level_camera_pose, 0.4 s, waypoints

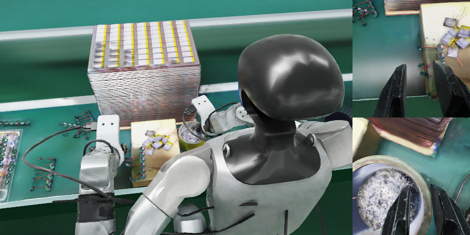R 77 686 494, -26 84 48, 88 0 48, 19. L -152 582 355, -4 75 66, 100 0 6, 25. Camera 723, 0 79 62, 100 0 0
R519672374474584548588500548019 L462645339496575566600500506025

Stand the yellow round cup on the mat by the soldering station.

R520672374474584548588500547005
